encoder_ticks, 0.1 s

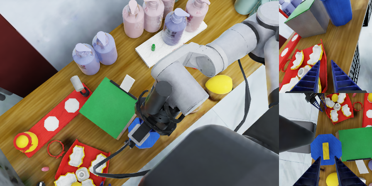R joints -49 -56 50 -139 -70 82 -103, 216 -68 276, -5 38 -92, 99 12 0, 34. L joints 2 51 -69 -75 37 -40 134, 172 164 50, 58 -69 -43, -80 -39 -46, 28. Camera 173 -1 1135, 15 -14 -98, -68 -73 0
1495,1410,2615,470,1251,2984,881,34,2074,2624,1264,1190,2474,1589,3568,28

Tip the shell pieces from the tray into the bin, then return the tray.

1501,1390,2562,493,1219,2967,943,25,2049,2591,1252,1248,2466,1577,3547,15
